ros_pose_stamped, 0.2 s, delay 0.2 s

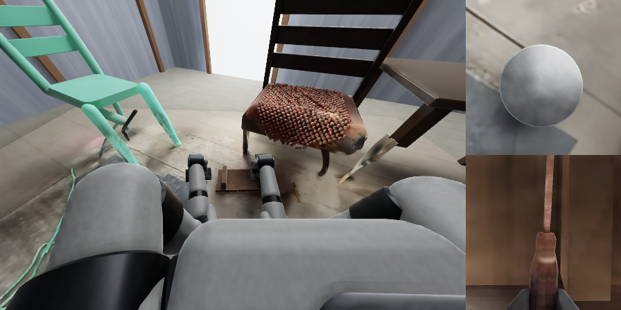R 512 -83 32, 34 0 -94, 2 -100 1, 14. L 526 245 18, 34 5 -94, 14 -99 0, 88. Base. Camera 61 60 683, 70 0 -72, 0 -100 0
right_pose: {position: {x: 0.5120, y: -0.0828, z: 0.0316}, orientation: {x: 0.985, y: 0.008, z: 0.173, w: 0.002}}
right_gripper: {position: 0.0138}
left_pose: {position: {x: 0.5261, y: 0.2455, z: 0.0176}, orientation: {x: -0.982, y: -0.068, z: -0.177, w: 0.014}}
left_gripper: {position: 0.0882}
base: {forward: 0.0000, left: 0.0000, turn_left: 0.000}

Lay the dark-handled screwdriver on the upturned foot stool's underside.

right_pose: {position: {x: 0.5162, y: -0.0549, z: 0.0100}, orientation: {x: 0.984, y: 0.018, z: 0.175, w: -0.008}}
right_gripper: {position: 0.0000}
left_pose: {position: {x: 0.5261, y: 0.2453, z: 0.0175}, orientation: {x: -0.982, y: -0.068, z: -0.177, w: 0.014}}
left_gripper: {position: 0.0886}
